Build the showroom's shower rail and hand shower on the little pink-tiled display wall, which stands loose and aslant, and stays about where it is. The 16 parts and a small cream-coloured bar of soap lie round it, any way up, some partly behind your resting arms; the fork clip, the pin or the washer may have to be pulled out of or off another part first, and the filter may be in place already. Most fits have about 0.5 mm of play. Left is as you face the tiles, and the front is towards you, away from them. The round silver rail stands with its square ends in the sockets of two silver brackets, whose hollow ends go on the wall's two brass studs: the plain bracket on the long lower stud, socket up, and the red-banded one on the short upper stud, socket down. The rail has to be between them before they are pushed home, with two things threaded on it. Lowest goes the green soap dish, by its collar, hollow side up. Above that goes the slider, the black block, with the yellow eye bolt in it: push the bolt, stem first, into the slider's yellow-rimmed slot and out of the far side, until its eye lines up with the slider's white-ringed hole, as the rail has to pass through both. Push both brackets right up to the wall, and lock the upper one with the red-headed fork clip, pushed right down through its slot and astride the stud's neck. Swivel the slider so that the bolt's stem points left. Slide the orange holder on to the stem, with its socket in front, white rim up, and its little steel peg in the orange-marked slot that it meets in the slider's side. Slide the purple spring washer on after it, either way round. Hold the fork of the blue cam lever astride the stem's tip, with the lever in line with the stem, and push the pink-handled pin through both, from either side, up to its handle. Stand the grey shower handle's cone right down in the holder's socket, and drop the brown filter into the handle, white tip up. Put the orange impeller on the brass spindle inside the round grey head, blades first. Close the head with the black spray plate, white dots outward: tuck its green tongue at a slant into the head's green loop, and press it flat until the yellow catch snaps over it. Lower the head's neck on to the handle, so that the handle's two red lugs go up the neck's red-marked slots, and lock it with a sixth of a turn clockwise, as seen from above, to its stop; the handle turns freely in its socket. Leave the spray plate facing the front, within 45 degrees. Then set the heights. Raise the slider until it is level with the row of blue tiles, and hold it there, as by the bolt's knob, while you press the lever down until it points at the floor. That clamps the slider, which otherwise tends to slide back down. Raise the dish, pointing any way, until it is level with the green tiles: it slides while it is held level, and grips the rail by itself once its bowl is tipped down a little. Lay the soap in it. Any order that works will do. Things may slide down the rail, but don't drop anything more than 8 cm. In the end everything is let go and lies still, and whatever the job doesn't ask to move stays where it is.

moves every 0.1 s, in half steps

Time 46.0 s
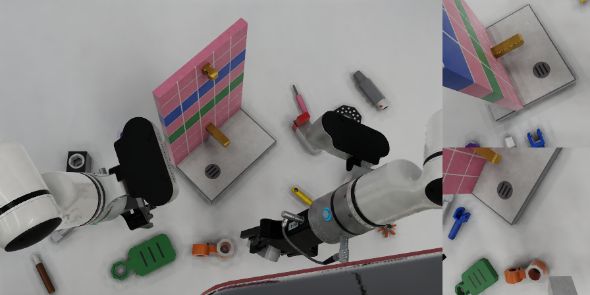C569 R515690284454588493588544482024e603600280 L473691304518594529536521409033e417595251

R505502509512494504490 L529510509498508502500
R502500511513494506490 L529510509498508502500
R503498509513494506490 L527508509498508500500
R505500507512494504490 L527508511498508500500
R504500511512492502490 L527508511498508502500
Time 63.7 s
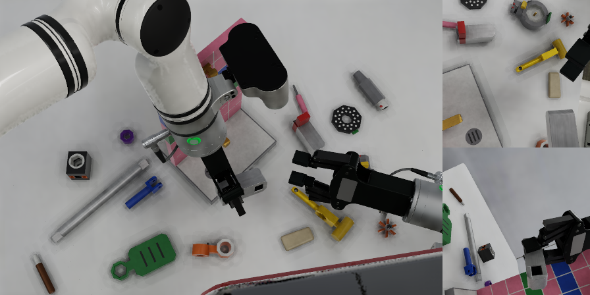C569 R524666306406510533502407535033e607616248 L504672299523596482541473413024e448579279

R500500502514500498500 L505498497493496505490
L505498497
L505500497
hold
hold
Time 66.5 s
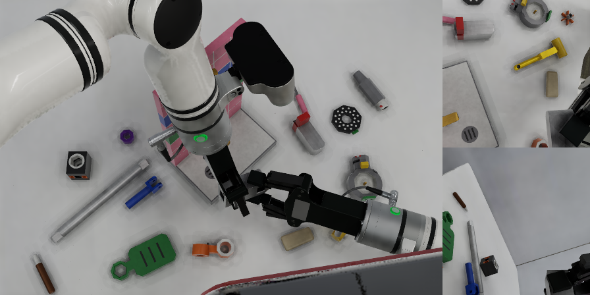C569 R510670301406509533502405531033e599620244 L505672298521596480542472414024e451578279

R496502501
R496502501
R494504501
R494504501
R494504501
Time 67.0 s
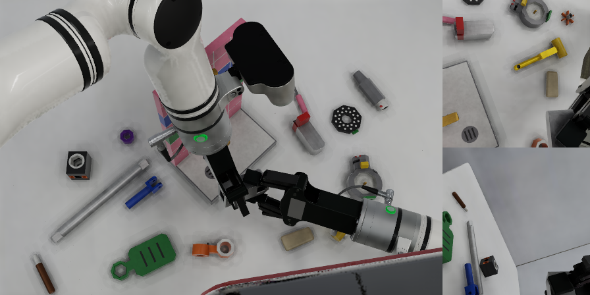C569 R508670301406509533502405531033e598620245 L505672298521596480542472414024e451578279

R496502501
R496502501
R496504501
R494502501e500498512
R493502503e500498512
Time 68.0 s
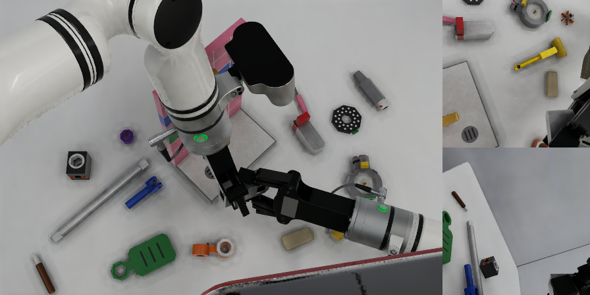C569 R506671302406509533502405531033e598620247 L505672298521596480542472414024e451578279

R500500500500500502467
R500500500500500500467
R500500500500500500477
R500500498500500500477
R500500498500500500477
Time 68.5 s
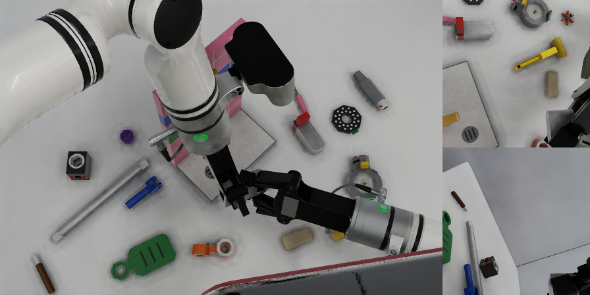C569 R506671302406509533502405531024e598620247 L505672298521596480542472414024e451578279

hold
hold
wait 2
L500500500500500500514
L500500500500500500510
L500500500500500500508
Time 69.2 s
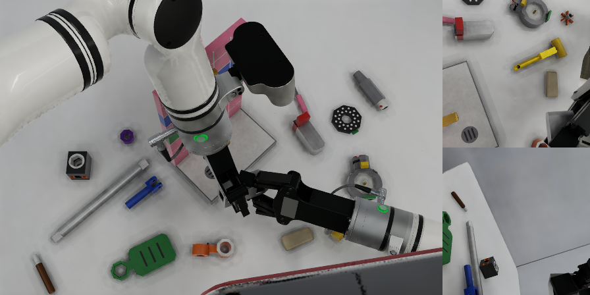C569 R506670302406509533502405531024e598620246 L505672298521596480542472414033e451578279

hold
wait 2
L495488503
L493476505
L492470509
L493480507
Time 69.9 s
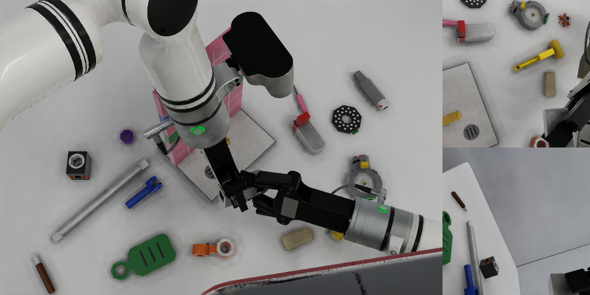C569 R506671302406509533502405531024e598620246 L504668299522596480542472414033e449576280

L493480505
L493476505
L493472507
L489476502505498497500
L487480496511496494500
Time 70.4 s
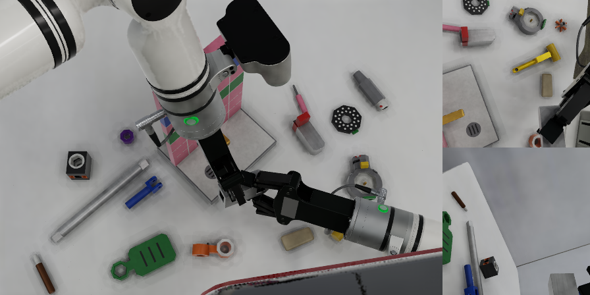C569 R506671302406509533502405531024e598620246 L503662299523596482542473413033e445573279

R503508505486506500490 L481500493516494490500
R505518509470510497490 L479514492518492487500
R505514505480506497490 L481514495511494494500
R506506503490504498490 L484518499507496497500
R504508503490504498490 L492524501509498495500
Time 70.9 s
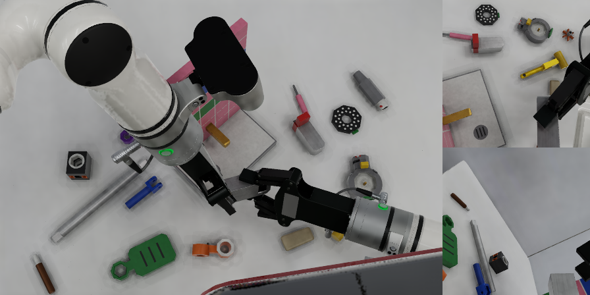C569 R507673303408516536502411545024e601619244 L501665298531595494544480412033e432575274

R502508502488506500490 L487532496509496495500
R504508503488506500490 L488530498509496493500
R504508503488504498490e515492505 L488530498509496493500e472532471
R504506503488504498490e515492507 L488526498507496495500
R503506505490504498490 L492526499505496495500
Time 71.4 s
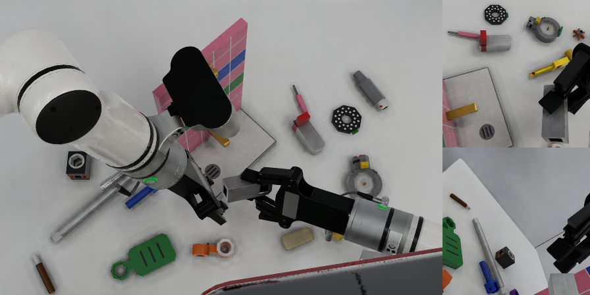C569 R508675304410521538504416554024e603618244 L498672298536593502546484413033e425581268

R504506503492504501490 L494528499507498495500
R504508501490504500490 L492532497507498497500
R504508501488504500490 L492532499505498497500
R502506502490504498490 L494530499505498495500
R502506502490506498490 L492532501507496495500
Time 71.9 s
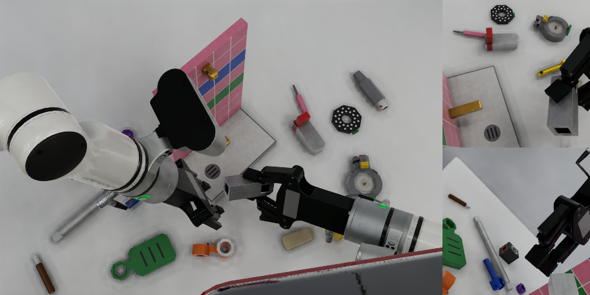C569 R509677304412525539505421561024e605617244 L497679298540591509547488413033e422587263

R504506503490506500490 L492530499507496497500
R504508501490504500490 L494530499505498497500
R504508501490504498490 L494530501505498495500
R502506500492504499490 L491532503505496497500
R502506502492506501490 L491532503505498497500
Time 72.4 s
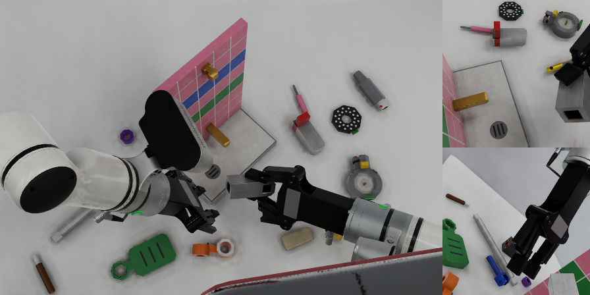C569 R510679305413529541508426567024e606617243 L495686299542589514548491413033e420592257

R504508503490506500490 L493530505507498495500e499528471
R502506500490504500490 L491530503505496495500e497530469
R502506500490504500490 L492530501505496497500
R504508503490506498490 L493528505505496497500
R502506502490506498490 L492528509507498495500
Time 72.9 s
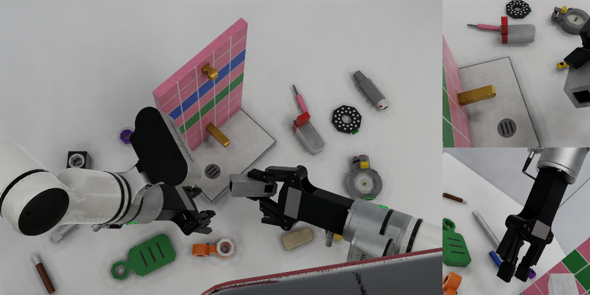C569 R510681305416533543511433573024e607616243 L494693301546587520549494413033e420598251

R502506500490506500490 L490530509507496495500
R504508501490506500490 L491530507505496495500
R504508501490506500490 L493530507505496495500
R504508503490506500490 L490528509505494495500
R502506502492504501490 L493522503
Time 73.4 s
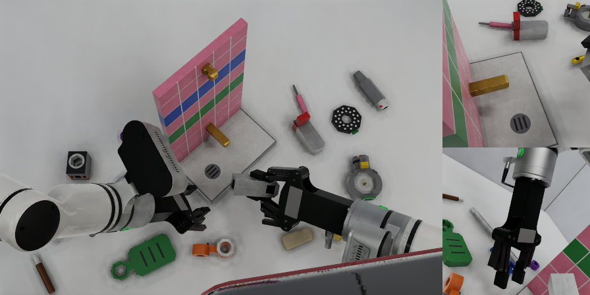C569 R511683306418537544515439578024e608616242 L491699304549583527552497414033e421602247

R504512503484510499490 L496512499
R507518505474518500490 L500504498
R509522506470522499490
R511524508470522499490
R507522507471522501490
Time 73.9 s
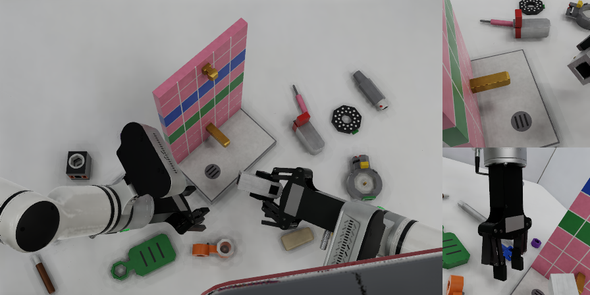C569 R514688308426548547529459587024e608616242 L491700304549583527552497415033e422602247

R507522509474522500490
R503520509472524499490
R499516508471524501490
R494514509475526504490
R496514513475526502490
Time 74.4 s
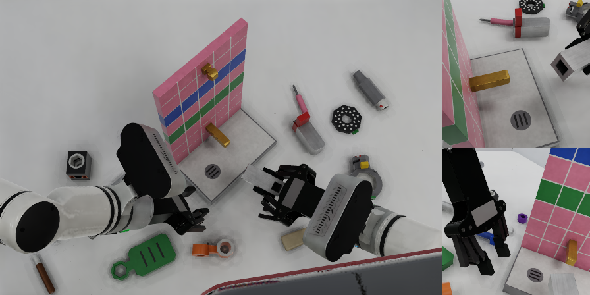C569 R516694310437560550548480585024e606617242 L491700303549583527552497415033e422602247

R492514511473528502490
R489510514477528502490
R487504506487516504490
R487504504488514502490
R492508511486518502490
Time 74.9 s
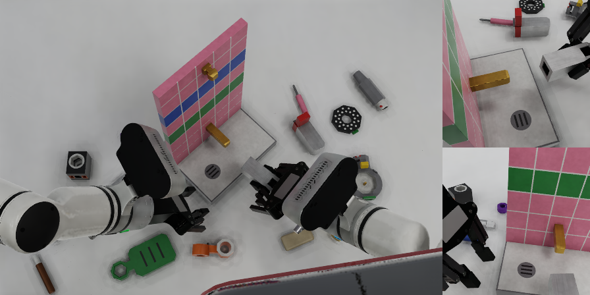C569 R515697313447568551564494576024e599620241 L491700303549583527552497415033e422602247

R486504512485520504490
R489502506491512503490
R489500504
R491500507498504502490
R490500509
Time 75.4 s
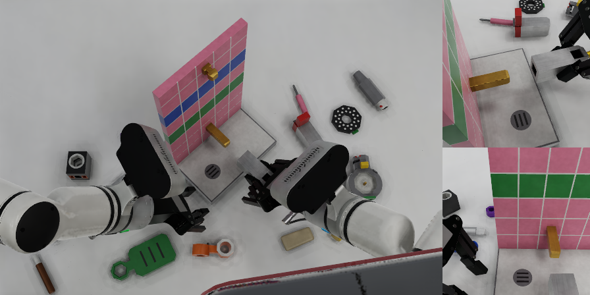C569 R513697315450570551570499571024e594622240 L491700303549583527552497415033e422602247

R487500506498504502490
R491500507
R491500507496502499490e498498522
R493500505e504498523
R495500505
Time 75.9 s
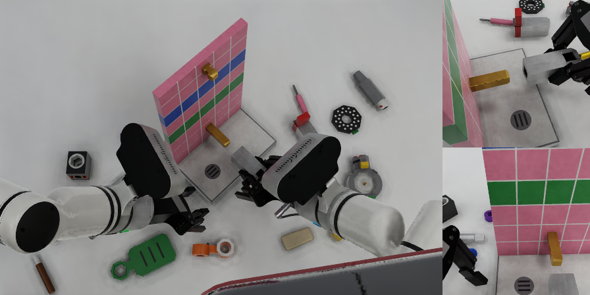C569 R511697316451571551572500570024e593622243 L491700303549583527552497415033e422602247

R497502504
R495502503
R495500503
R493500503
R493500505e503496519
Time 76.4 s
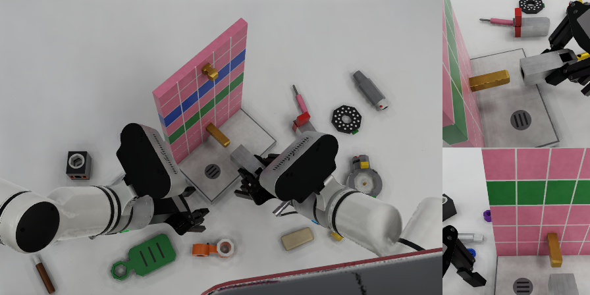C569 R511697317451571550572500570024e593622244 L491700303549583527552497415033e422602247

R493500505e505496521
R497498506
R497500504
R495500503
R495502503
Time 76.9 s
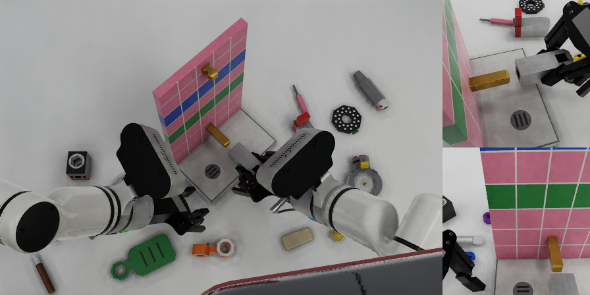C569 R510697318451571550571500570024e593621247 L491700303549583527552497415033e422602247

R493500503
R493500503e503496517
R493498503e503496517
hold
hold
